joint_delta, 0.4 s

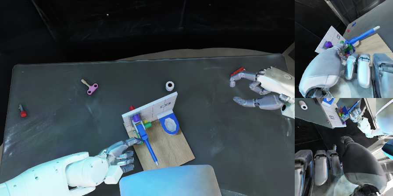R joints 138 -84 -50 108 -66 3 23, 424 -214 341, 4 77 -63, -97 -13 -21, 29, tips -43 -77 198, -39 -111 197, -20 -77 98, -1 -80 91, 17 -86 81. L joints 105 -66 -46 128 41 -22 -3, 332 67 160, 35 -93 -6, -12 2 -99, 15, tips -42 86 192, -42 110 193, -20 75 101, 1 78 94, 18 84 83. Camera 176 51 1037, 33 -2 -94, -6 -100 0

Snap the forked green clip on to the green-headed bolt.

R500500500500500500500502t500500500i500501500m500500500r500500500 L502505504486504507491485r500500500
